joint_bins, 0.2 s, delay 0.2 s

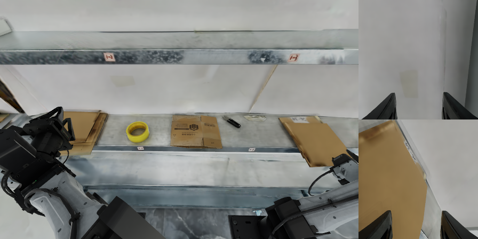R joints -81 117 38 44 -73 -98, 213 -545 66, 98 -9 -17, 11 -44 89, 46. L joints 60 35 12 23 49 -90, 229 369 237, 98 18 0, 0 1 100, 43. Camera -94 12 547, 71 3 -70, 3 -100 -1

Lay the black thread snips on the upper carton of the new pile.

145 115 123 112 141 138 120 128 128 128 128 128 128 114
